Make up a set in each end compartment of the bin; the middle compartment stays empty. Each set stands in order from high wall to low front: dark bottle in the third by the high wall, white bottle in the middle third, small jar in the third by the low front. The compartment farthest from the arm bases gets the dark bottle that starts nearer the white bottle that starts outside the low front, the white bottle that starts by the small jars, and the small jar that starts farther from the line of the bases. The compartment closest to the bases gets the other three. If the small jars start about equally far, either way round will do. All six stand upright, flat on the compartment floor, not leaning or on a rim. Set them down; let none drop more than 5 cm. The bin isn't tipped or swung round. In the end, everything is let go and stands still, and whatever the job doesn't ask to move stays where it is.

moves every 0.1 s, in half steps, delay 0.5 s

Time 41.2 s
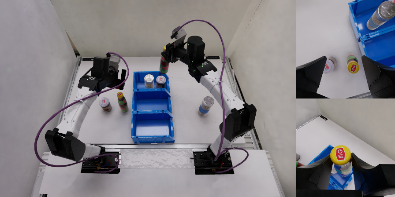C560 R515648409436516575576499565040 L451678381520567571596501472082

R426472497505482503490 L454562479497488497500
R427476495505482503490 L463568490501488498500
R433474496505484503490 L467574493501488496500
R435474495507484504490 L473574501501490498505
R444476493507486504490 L482564514503492497505
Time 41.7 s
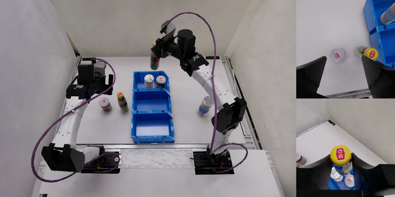C560 R500643411429513569569498572040 L435683373511569572599501484082

R455474492507488504490 L491560518
R463474492507490504490 L491552518501496498500
R471470494507490504490 L494542515499496498500
R475468491507492504490 L498536514497498497500
R479468492507492504490 L499536510493498496500
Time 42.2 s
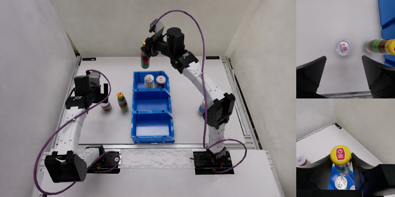C560 R488643412423511563563498577040 L428695369506569573600501491087

R480470490505494503490 L498540506490498497500
R480472489505494503490 L499542504488498497500
R480472490505494503490 L499544502488498497500
R482474491505494503490 L499542502486498496500
R486474492505494503490 L499538502488498497500
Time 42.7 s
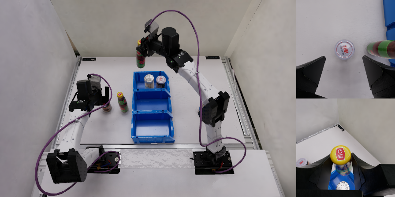C560 R484643413422510561561497579040 L428701370505567574600501492087

R488474491505494503490 L501532502488498497500
R490474489505494503490 L500528500491498495500
R492474490505494503490 L500526500491498495500
R492472490505494503490 L500526500491498495500
R492472490505496503490 L500526500490498497500
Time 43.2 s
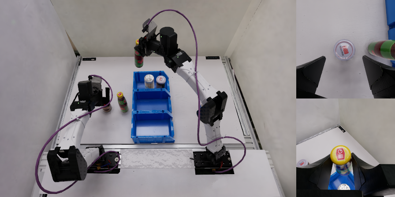C560 R482643413421509560560497580040 L428705371505569572600501492087

R492472490505496503490 L500526500491498495500
R492472490505496503490 L500526500491498495500
R492474490505496503490 L500526500491498495500
R492474490505496503490 L500526500491498495500
R492474490505496503490 L500526500490498497500
R492472490505496503490 L502522499490498497500
R492474490505496503490 L502516499493498496500
R494474492505496503490 L502514499495498497500
R494478492505496503490 L502514499495498497500
R496478493505496503490 L502514499495498497500
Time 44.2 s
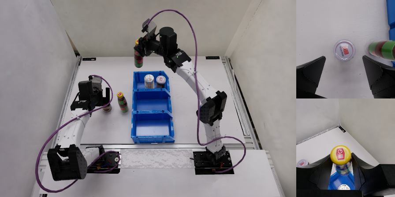C560 R481643413421509560560497580040 L427706371505570571600501492087

R495478495503496503490 L502514499495498497500
R496478493503496503490 L502514499495498497500
R496478493503496503490 L502514499495498497500
R496480493 L502512501
R496482493 L502506501
R496482493
R496482493
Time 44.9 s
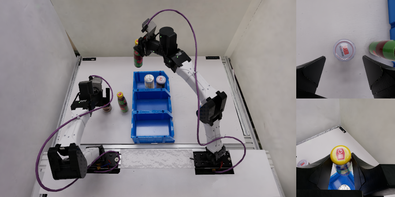C560 R481642412420509560560497580040 L427707371505570571600501492087

R496482493
R496482493
R495482495
R497488495
R497496497
